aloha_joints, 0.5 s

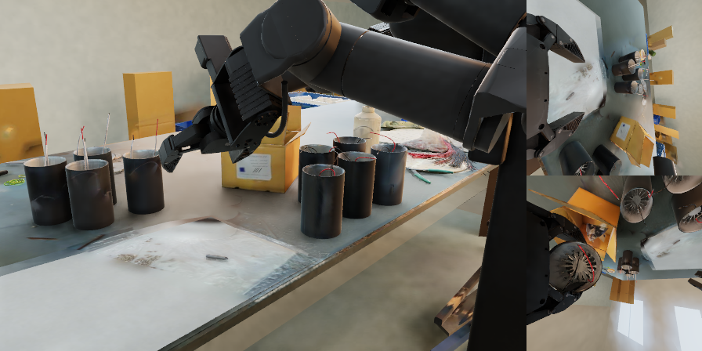R joints 52 -93 -35 -133 22 -2 8, 442 -125 320, 59 69 -42, 17 41 90, 88. L joints 57 8 47 -160 22 49 -35, 255 345 204, 76 -19 -62, -25 -97 -1, 108. Camera -320 763 415, 67 -67 -31, -71 -71 0
[0.986, 0.139, 0.815, -2.785, 0.385, 0.853, -0.610, 1.00, 0.905, -1.624, -0.609, -2.326, 0.376, -0.030, 0.146, 0.81]

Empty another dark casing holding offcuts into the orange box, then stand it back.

[0.986, 0.139, 0.815, -2.785, 0.385, 0.853, -0.610, 1.00, 0.819, -1.878, -0.747, -2.466, -0.139, 0.076, 0.469, 0.44]
